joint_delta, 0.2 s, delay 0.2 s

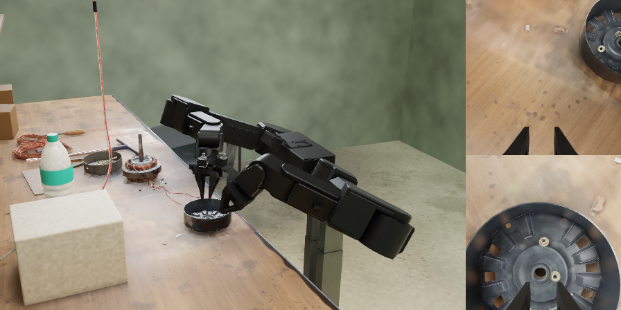R joints -110 10 85 -109 -111 -39 64, 465 113 91, 22 41 -89, 88 -48 -1, 18. L joints 120 -80 -92 109 112 -17 -75, 473 306 142, 41 -49 -77, -77 -64 -1, 18. Torso joints 80. Base. Camera 887 1507 750, -32 -88 -34, -94 34 0

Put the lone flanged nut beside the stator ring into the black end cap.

R486593444448498516552501 L500500500500500500500501 B500500499
